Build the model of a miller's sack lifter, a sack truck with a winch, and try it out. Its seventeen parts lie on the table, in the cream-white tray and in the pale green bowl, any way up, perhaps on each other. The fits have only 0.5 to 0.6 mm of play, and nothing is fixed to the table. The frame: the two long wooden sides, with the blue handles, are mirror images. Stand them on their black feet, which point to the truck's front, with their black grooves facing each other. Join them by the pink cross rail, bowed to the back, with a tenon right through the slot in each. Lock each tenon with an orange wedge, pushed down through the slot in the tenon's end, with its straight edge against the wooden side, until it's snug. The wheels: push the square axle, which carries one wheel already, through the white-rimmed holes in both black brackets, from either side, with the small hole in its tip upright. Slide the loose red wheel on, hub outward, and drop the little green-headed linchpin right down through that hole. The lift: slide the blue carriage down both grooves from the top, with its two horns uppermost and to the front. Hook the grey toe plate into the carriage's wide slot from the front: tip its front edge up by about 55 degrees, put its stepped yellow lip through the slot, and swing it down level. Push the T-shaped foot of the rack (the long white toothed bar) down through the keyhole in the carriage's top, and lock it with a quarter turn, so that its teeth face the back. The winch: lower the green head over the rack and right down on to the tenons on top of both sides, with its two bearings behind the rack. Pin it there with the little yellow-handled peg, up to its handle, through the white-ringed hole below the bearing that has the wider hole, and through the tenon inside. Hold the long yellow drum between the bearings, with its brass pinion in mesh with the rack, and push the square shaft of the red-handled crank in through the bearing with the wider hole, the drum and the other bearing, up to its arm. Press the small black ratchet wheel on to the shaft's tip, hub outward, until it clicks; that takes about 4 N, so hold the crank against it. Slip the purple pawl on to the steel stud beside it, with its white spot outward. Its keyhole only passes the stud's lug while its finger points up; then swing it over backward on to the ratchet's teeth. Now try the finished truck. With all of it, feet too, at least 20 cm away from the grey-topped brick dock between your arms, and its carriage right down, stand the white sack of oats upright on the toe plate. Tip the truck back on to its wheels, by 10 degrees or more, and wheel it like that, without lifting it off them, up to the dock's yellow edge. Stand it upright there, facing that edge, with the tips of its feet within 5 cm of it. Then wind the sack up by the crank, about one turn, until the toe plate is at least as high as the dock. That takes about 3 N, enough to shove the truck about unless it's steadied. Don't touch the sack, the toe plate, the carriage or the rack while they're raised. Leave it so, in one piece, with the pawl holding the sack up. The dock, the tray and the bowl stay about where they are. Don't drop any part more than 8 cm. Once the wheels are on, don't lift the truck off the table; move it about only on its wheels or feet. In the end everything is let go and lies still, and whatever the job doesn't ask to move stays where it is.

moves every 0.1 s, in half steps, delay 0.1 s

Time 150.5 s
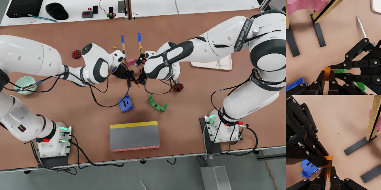C565 R488728377448585495533526591011e599599344 L484721378552585506585449484012e381597317

L498502500498500502488
hold
hold
hold
hold
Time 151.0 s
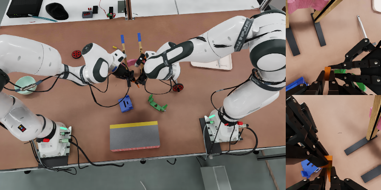C565 R488728377448585494533526591011e599599344 L484722378552586505585450485012e381597317

hold
hold
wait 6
R498498500500502500514
R498498500500502500508
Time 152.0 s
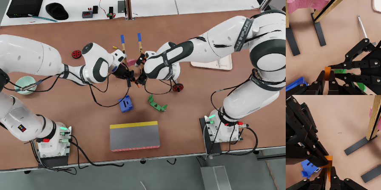C565 R488728377448585494533526591011e599599344 L484722378551586505585450485012e381597317

R498498500500502500508
hold
L503496494
L505494494
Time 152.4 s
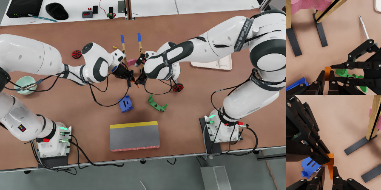C565 R488728377448585494534527590019e599599344 L483723379551586505586450486012e381597318

L505492494
L504492496
L502492498
L502492500
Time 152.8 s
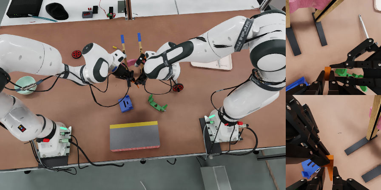C565 R488728377448585494534527590019e599599343 L484723378551586505585450485012e381597318

L500494500
L500494500
L498496500
L498496500
L498496498
L498498498
R512486501
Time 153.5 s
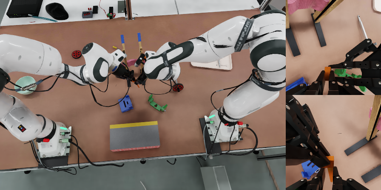C565 R488728377448585495534526590019e599599343 L484722378551586505585450485012e381597317

R522470502 L496500498
R534454503 L496502498
R544442502 L496502498
R548434502 L494504497
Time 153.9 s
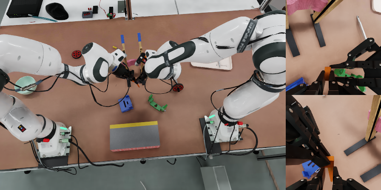C565 R489725377447585495533526591019e601598339 L484721378552586505585450485012e380597317

R552434501 L494504497
R544456498 L496504498
R534476497
R525494494
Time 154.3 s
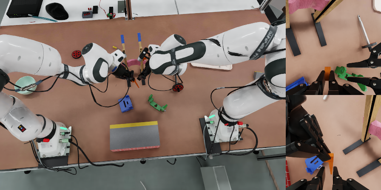C565 R493716378448585496533525591019e606596328 L484722378551586505585450485012e380597317

R516502495
R512504495
R508504497
R508502499
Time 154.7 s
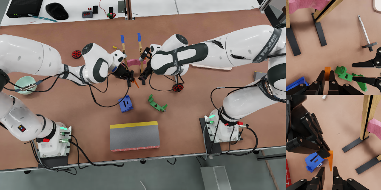C565 R495715378448585496534525590019e607595325 L484722378551586505585450485012e380597317

R506498501
R504498500
hold
hold
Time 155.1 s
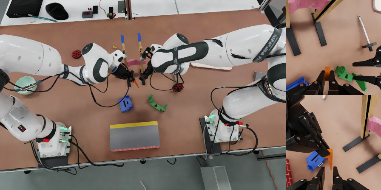C565 R496716378448585495534527590019e607595325 L484722378551586505585450485012e380597317

hold
hold
hold
hold
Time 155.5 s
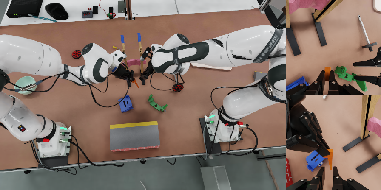C565 R496715378448585495534526590019e608595325 L484722378551586505585450485012e380597317

hold
R514506521 L477486508506510501490
R530512543 L455474512512520501490
R555520577 L426458519518530504490
R573526603 L404446519522538504490
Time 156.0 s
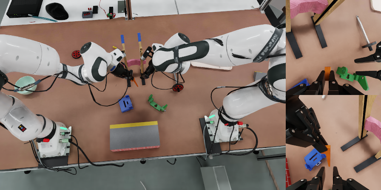C565 R499716381448585495534526591019e608595325 L481720380551586506584451478012e378596315

R582530616 L393438525524542504490
R584534620 L387436526526544506490
R580540620 L389438528525546508490
R578546619 L391442530525546508490
